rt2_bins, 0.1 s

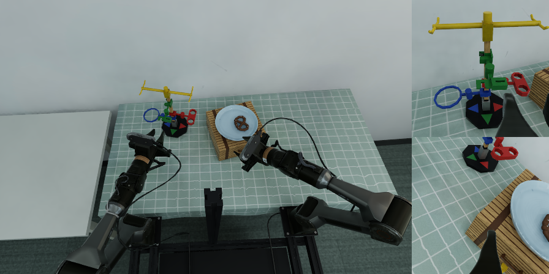R 231 -87 217, 64 53 -55, 75 -59 30, 55. L 284 208 257, 92 -29 -25, -31 -95 -5, 29. Camera -155 49 981, 50 -1 -87, -7 -100 -2

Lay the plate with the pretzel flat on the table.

0 130 128 125 121 129 130 133 124 129 126 128 126 128 177
